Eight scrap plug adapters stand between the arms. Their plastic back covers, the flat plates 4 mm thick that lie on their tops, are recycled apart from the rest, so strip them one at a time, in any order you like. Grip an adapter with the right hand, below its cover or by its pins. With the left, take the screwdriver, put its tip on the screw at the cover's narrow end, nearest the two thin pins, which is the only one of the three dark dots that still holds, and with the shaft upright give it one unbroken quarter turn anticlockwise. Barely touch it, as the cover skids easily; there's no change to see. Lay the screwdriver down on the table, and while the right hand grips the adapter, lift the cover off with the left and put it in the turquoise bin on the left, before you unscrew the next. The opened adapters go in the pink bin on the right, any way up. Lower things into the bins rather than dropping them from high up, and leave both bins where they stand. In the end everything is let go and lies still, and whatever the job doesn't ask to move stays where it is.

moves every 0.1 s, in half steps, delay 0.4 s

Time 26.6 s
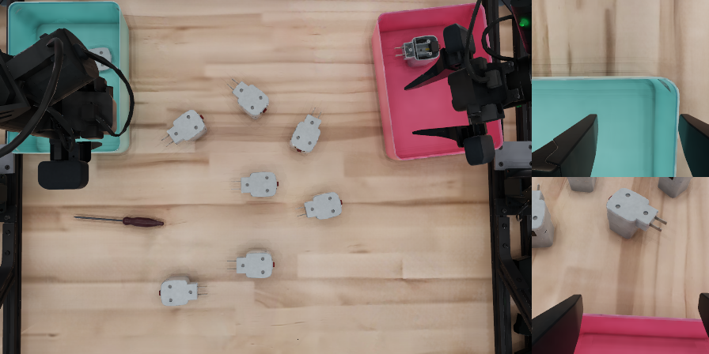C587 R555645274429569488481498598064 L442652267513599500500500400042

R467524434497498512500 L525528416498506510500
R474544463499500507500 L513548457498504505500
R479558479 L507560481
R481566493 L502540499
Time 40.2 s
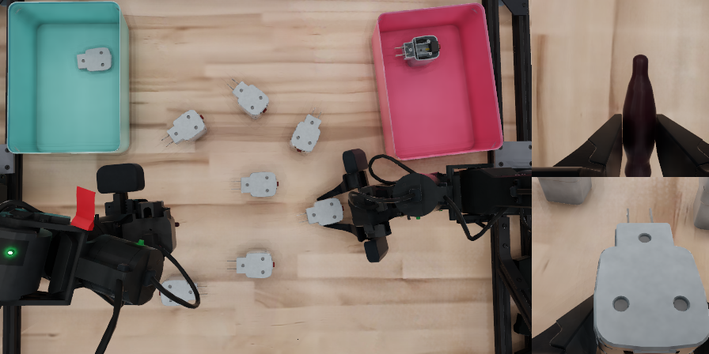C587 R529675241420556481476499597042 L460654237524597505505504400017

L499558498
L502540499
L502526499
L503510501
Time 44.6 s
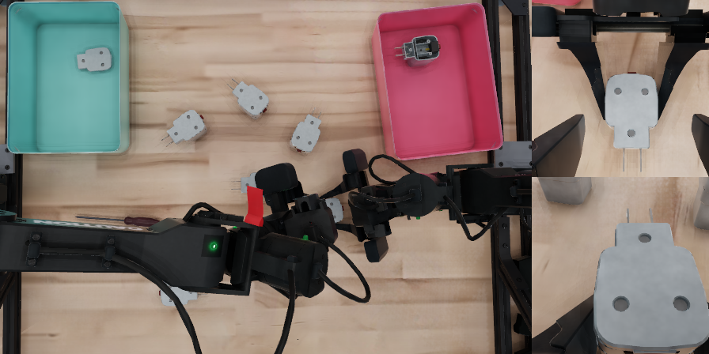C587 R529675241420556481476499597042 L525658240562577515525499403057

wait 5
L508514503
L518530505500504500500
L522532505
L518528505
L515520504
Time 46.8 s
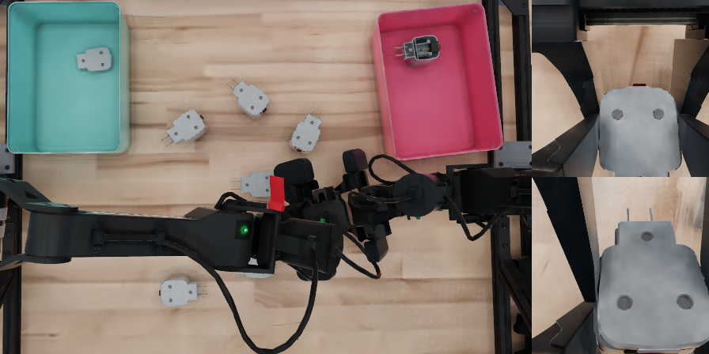C587 R529675241420556481476499597042 L531667242563577514522499403041

L500500500500500500504
hold
hold
L500490500
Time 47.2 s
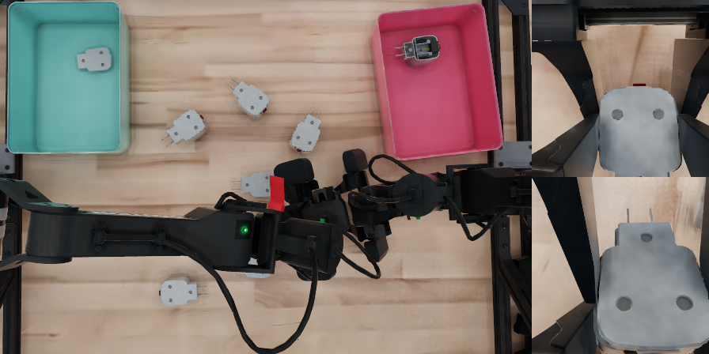C587 R529675241420556481476499597042 L531667242563577514522499403041

L500482500
L497466499
L495454498
L473440495
L453432493
L426450512500500504500
L410470530499502507500
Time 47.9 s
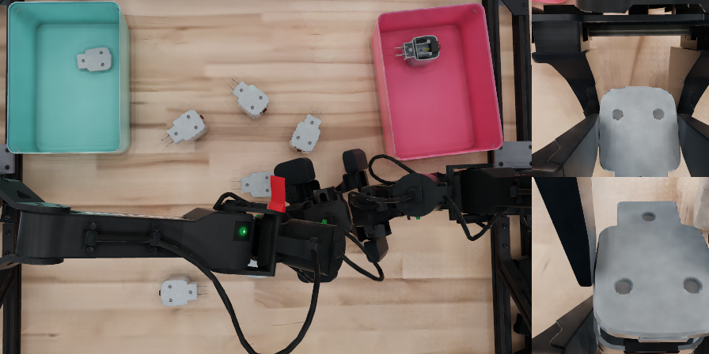C587 R529675241420556481476499597042 L531663242562577514522499403041

L397490554499504512500
L390500563500504513500
L390504568500504513500
L388504569500504513500
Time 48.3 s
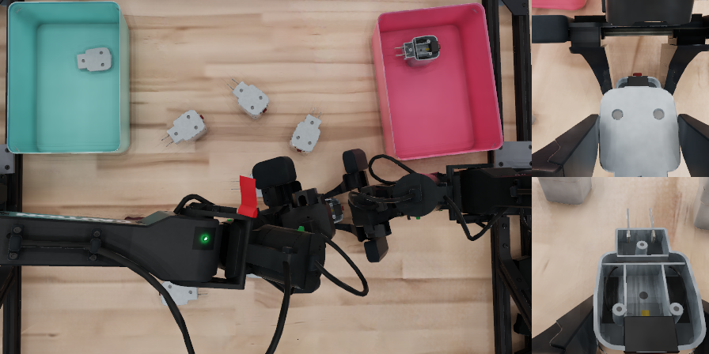C587 R529675241420556481476499597042 L520652242561578513522499402041

R499484494 L388502569499504512500
R500470487 L388504567499504512500
R502460486501502497500 L390504568500504513500
R506456489501504497500 L388502569500504513500
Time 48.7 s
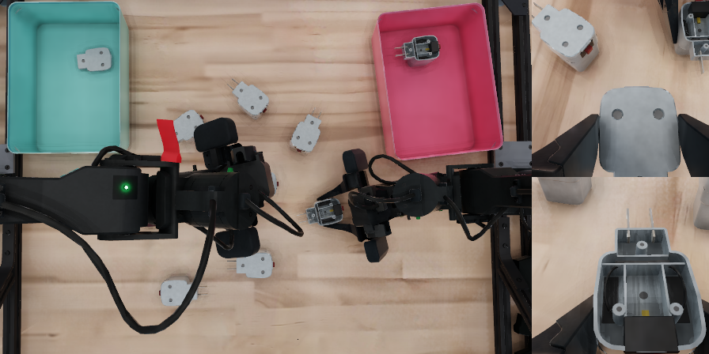C587 R529675241420556481476499597042 L499650255555583511520500402041

R514450496500512491500 L388502567498506514500
R520440504501518484500 L388504567498506514500
R525436515502528475500 L386502568500504513500
R529436520501534469500 L386502568500504513500
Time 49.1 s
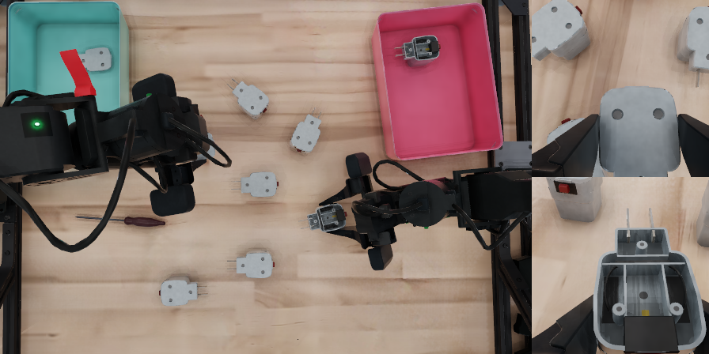C587 R529668238420557482477499597042 L473650271547588509517500401041

R533442533498534468500 L388504567500504513500
R538450544499530470500 L391504565500504513500
R549470570502512479500 L409518555500504513500
R559486590500500487500 L426532545500504509500
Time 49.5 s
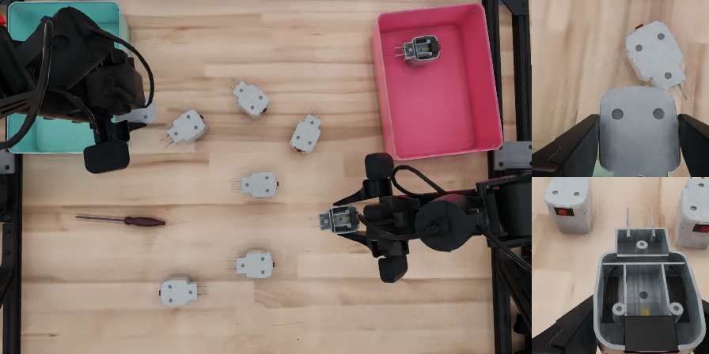C587 R533657240426567493491500600042 L454650282540592506514500401041

R565498604502490490500 L459558525
R569502607501486493500 L480576514499500503500
R570504609502484495500 L495578504
R569502607502484495500 L497570503
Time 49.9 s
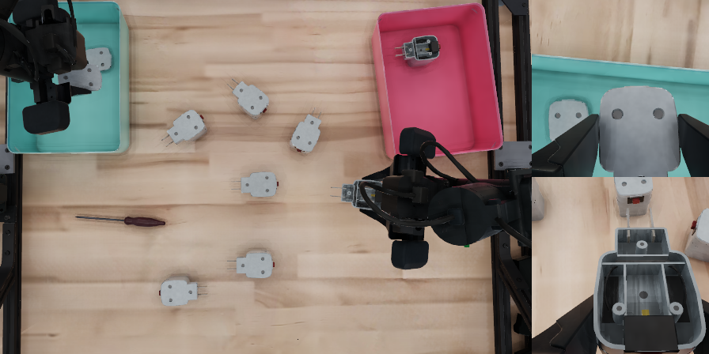C587 R543648254440580504507500600042 L432653295532595504512500401041

R567500608502486495500 L501556502
R567500608500486496500 L501542502
R560510598500486496500 L500520500
R552520586500488496500 L499506498
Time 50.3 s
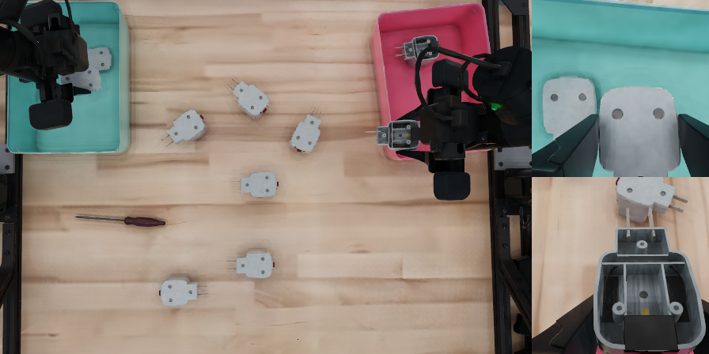C587 R556648273443582500498499600042 L429666297531595503512499401041

R533546553501494497500
R514568526
R502574505
R502564504
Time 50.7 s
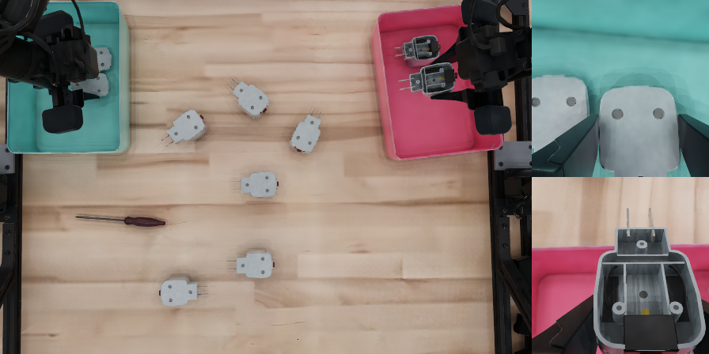C587 R568650293446584495488499599042 L429673297531595503512499401041

R501550502
R500540500
R499520498
R499508498
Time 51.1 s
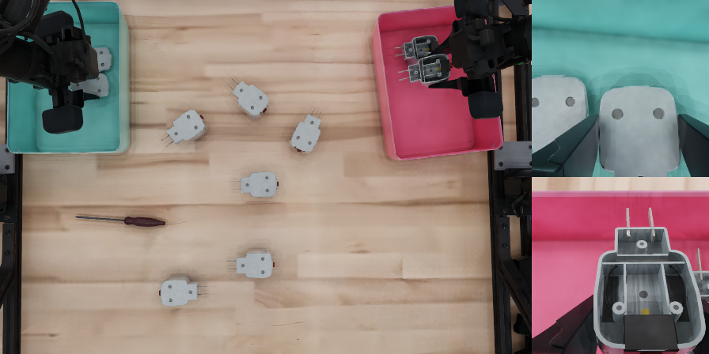C587 R571662299447585494487499599042 L430673297531595503511499401041

hold
hold
R500500500500498500514 L501500502502500499514
R500500500498500501509 L498500501500500500511
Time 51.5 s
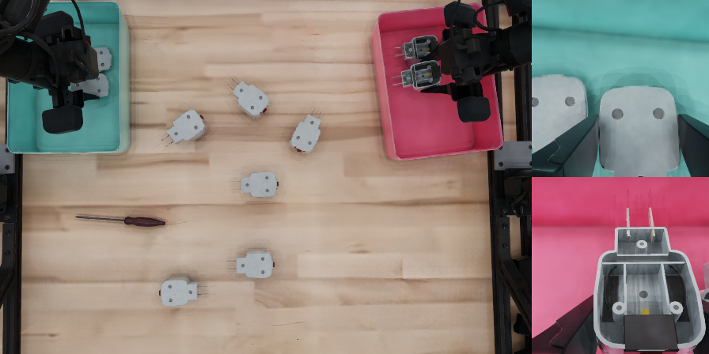C587 R571668299447585494487499599042 L429673297531595503511499401041

R500500500498500501505 L498500501500500500507
hold
hold
hold
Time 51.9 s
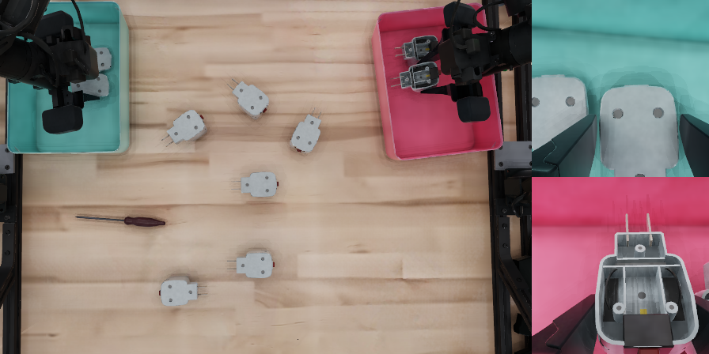C587 R571668299447585494486499599048 L429673297531595503511500401048

R500460500 L499462498
R500420500 L501420497
R496404495500498500500 L503402497
R490410493500496500500 L501406493
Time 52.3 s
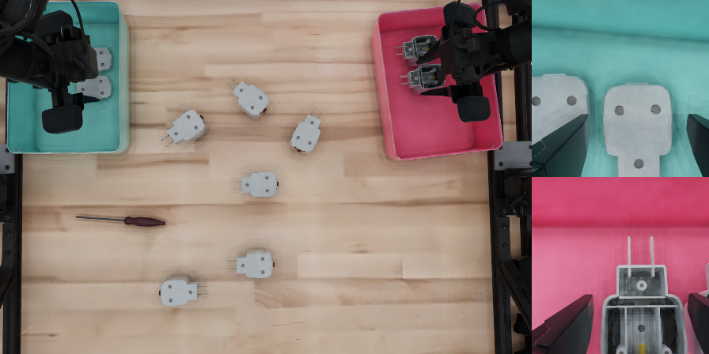C587 R571668299447584493486499599050 L429673297531595503512500401052

R451440485497480508506 L511430466500504504500
R415468473493466514506 L520454438500506509500
R384492463490456518511 L532484406500508513494
R372498462491452519508 L541498391499508516494
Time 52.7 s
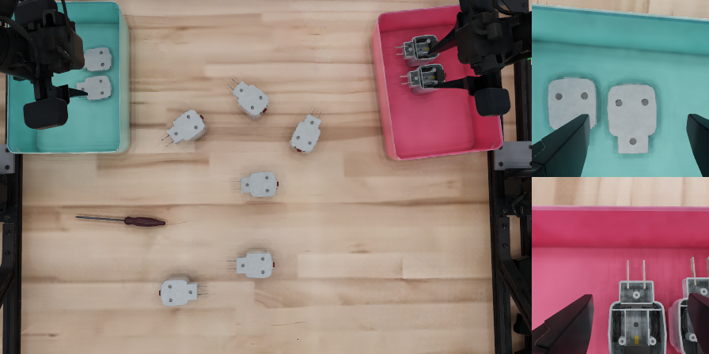C587 R570652298447584493485499599050 L430657296531595503511500401052

R367504460491450519511 L543506382499510516493
R369504459492450521507 L540506381499510516500
R389512465489452520510 L540506381499510518494
R410516471487456519506 L540504381499510518495
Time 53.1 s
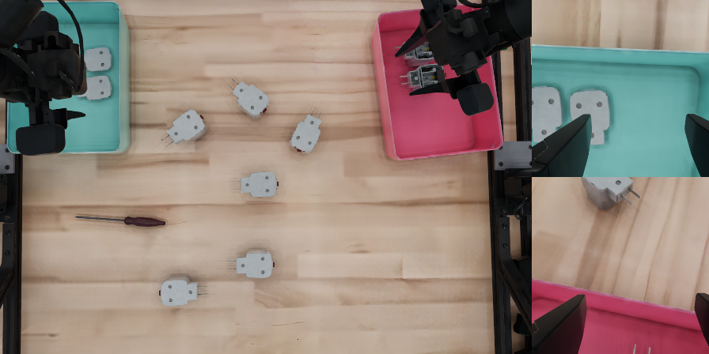C587 R549648292443577472459502591062 L436651280522597501505500400047

R445528481482462519507 L541504382499510516493
R470538483480464518500 L539506383499510516495
R491544489477468517505 L532518411500508513500
R498544490476468515500 L523532439500504509500
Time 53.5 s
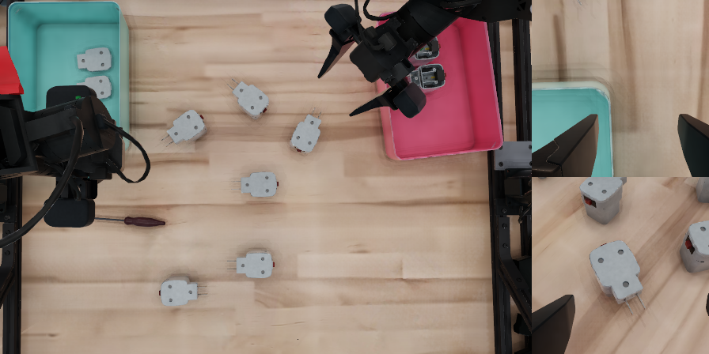C587 R528650286445568451434500575072 L443652259512599500499500400041

R501526493486482508500 L512548473
R500506500495494504500 L506556489
L500538500
L500514500
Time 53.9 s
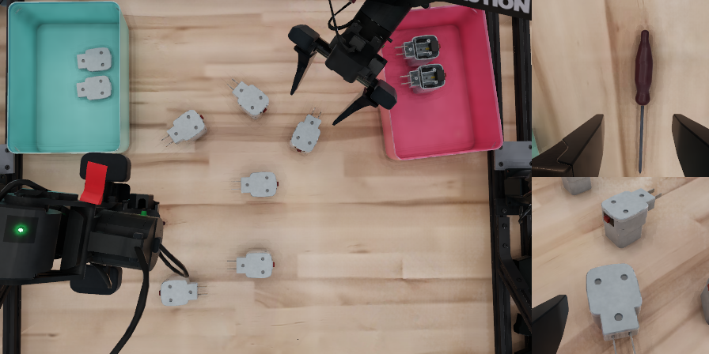C587 R523659282453550427416500554079 L450656238500600500493500400036

hold
hold
hold
hold
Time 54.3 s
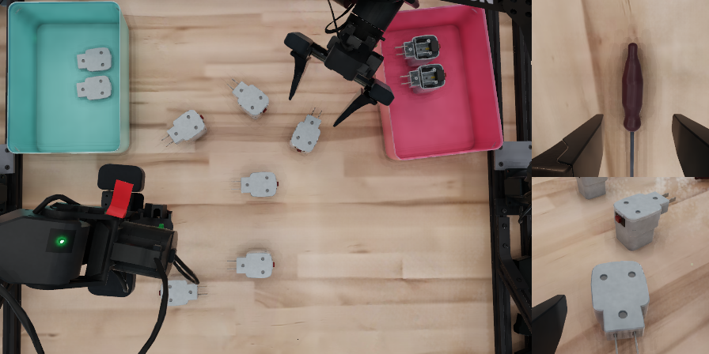C587 R523660282455548425414500551079 L450663236500600500492500400036

R494506483496494502500 L501524502
R486512469491486504500 L503548501
R484516465491484504500 L502556499
R486516474492486506500 L500552500500498500500
R490520483495492504500 L500540500
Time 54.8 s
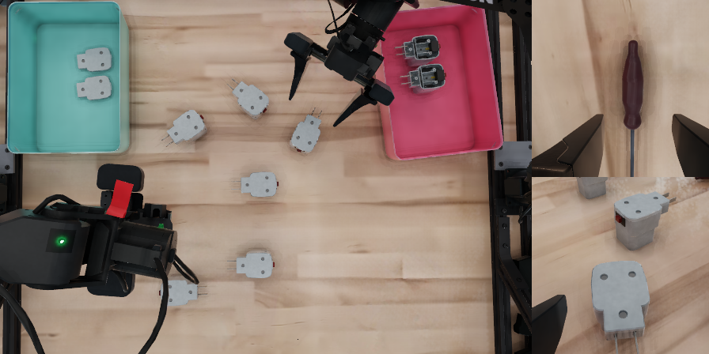C587 R523660282455547424414500551079 L450664236500600500492500400036

R492522486496494502500 L500530500
R496526491 L500520500
R499528494 L500516500
R501526497 L500508500
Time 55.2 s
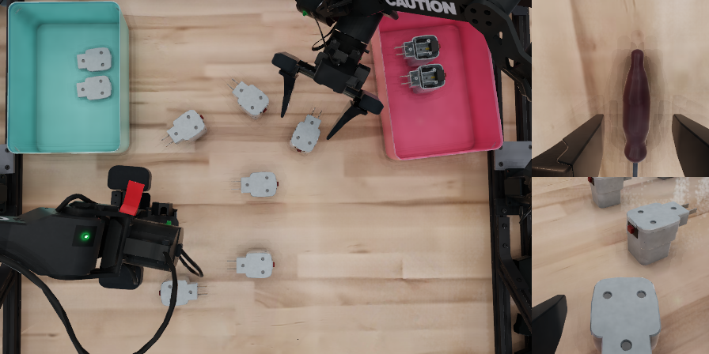C587 R520664276461541418410500543079 L450674237500600500493500400036

R504526498
R503522501
R503524501
R503514501501500502494 L501502502500500500494
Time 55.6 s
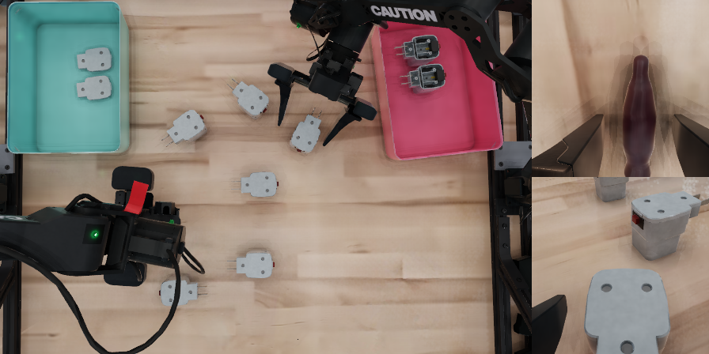C587 R519669274463540416409501541079 L450678237500600500493500400036

R502506499501500502494 L501502502500500500494
R500500500500500500488 L500500500500500500488
R500498500500500500488 L499500498498500501488
R501498502500500500488 L499502498498500501488
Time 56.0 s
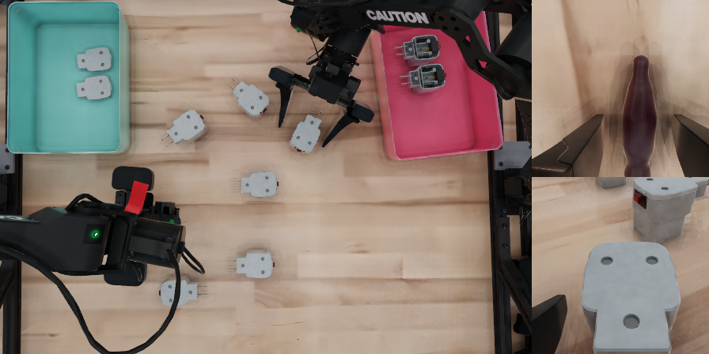C587 R520673274463540416409501541079 L450678237500600500493500400035

R501500502500500500488 L500500500500500500488
R498500501500500500488 L499500498500500500489
R499500498500500500488 L500500500500500500491
R500500500500500500488 L500500500500500500494
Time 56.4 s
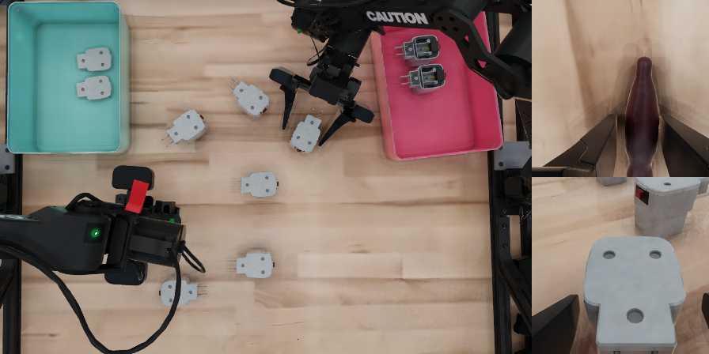C587 R520674274463540416409500541064 L450678237500600500494500400021

R502500499500500500488 L500500500500500500494
R498498501500500500488 L500500500500500500504
R500500500500500500488
R500500500500500500494
